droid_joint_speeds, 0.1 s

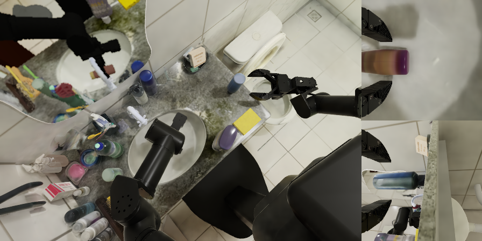R joints 7 -44 44 -54 104 69 -66, 304 -293 89, 64 76 12, -77 64 1, 77. L joints -54 23 -94 -80 44 67 -8, 351 124 -117, 0 2 -100, -94 -34 0, 80. Camera 252 142 912, 15 -14 -98, -65 -76 0

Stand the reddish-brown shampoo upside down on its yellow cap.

[0.00, 0.00, 0.00, -0.01, 0.01, 0.00, 0.01, 0.27, 0.01, -0.03, 0.00, 0.04, 0.00, 0.01, 0.00, 0.63]
